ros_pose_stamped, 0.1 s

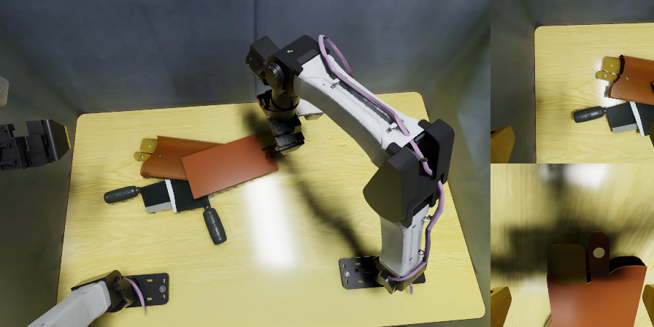R 355 -82 92, -6 1 -100, -96 -28 5, 94. L 276 358 296, 47 0 -88, 3 -100 1, 94. Camera 94 17 697, 28 -2 -96, -7 -100 0
right_pose: {position: {x: 0.3553, y: -0.0817, z: 0.0921}, orientation: {x: 0.799, y: -0.601, z: -0.026, w: 0.012}}
right_gripper: {position: 0.0944}
left_pose: {position: {x: 0.2763, y: 0.3585, z: 0.2962}, orientation: {x: 0.971, y: 0.014, z: 0.240, w: 0.001}}
left_gripper: {position: 0.0944}

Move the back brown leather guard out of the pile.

right_pose: {position: {x: 0.3511, y: -0.0794, z: 0.0798}, orientation: {x: 0.795, y: -0.606, z: -0.033, w: 0.024}}
